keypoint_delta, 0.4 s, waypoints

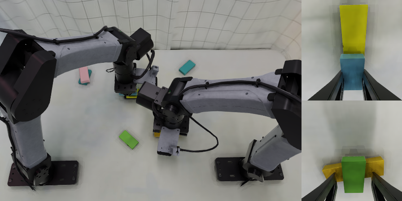R 70 686 219, 0 100 0, -99 0 13, 55. L -70 670 358, 0 100 1, 1 1 -100, 31. Camera 716, 1 90 43, 100 -1 0

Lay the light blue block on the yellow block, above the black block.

R500500500496500501505500500 L500502500498499529499500468
